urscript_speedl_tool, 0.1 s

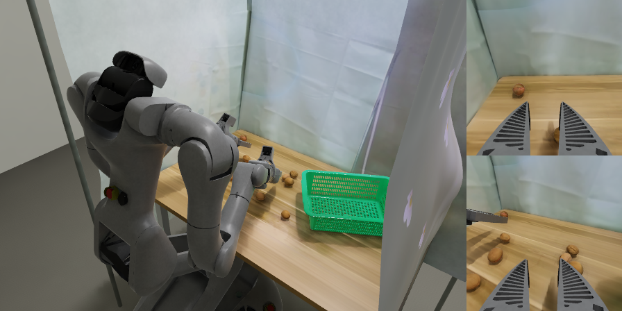R 150 878 1168, 22 57 79, 96 0 -27, 58. L 46 880 1387, 54 57 62, 76 0 -65, 58. Camera 951, 0 56 83, 100 0 0

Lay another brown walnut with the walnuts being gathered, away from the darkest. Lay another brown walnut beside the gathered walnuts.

speedl(in_tool([-0.004, 0.031, 0.002, -0.04, 0.00, -0.01]), a=5) # right
rq_move(127) # right
speedl(in_tool([-0.029, 0.017, -0.019, 0.01, 0.02, 0.06]), a=5) # left
rq_move(127) # left
